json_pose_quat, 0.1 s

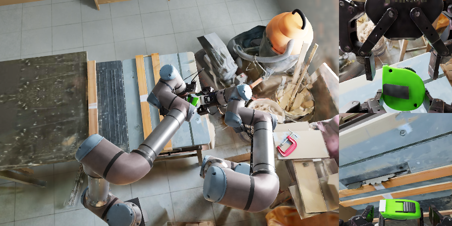R 433 -206 215, 35 60 -72, -86 50 -1, 88. L 447 -179 202, -18 -32 -93, -87 50 0, 64. Camera -69 95 1512, 35 -11 -93, -30 -95 0
{"right": {"position": [0.433, -0.206, 0.215], "rotation": [0.327, -0.463, 0.803, 0.185], "gripper": 0.088}, "left": {"position": [0.447, -0.179, 0.202], "rotation": [0.162, 0.490, -0.851, 0.095], "gripper": 0.064}}

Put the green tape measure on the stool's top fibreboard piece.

{"right": {"position": [0.435, -0.201, 0.210], "rotation": [0.327, -0.463, 0.802, 0.186], "gripper": 0.084}, "left": {"gripper": 0.024}}
